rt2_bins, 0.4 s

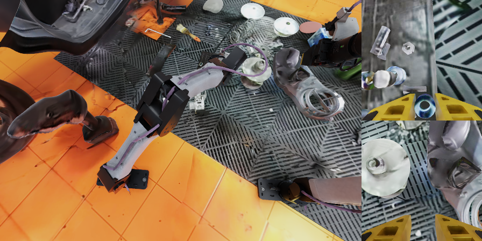R 428 -334 198, 46 -2 -89, -5 -100 0, 23. L 497 -55 19, 64 -3 -77, -21 -97 -14, 17. Camera 75 68 565, 30 5 -95, 7 -100 -3

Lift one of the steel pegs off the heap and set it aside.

0 140 148 121 128 125 139 195 131 127 152 121 121 128 255
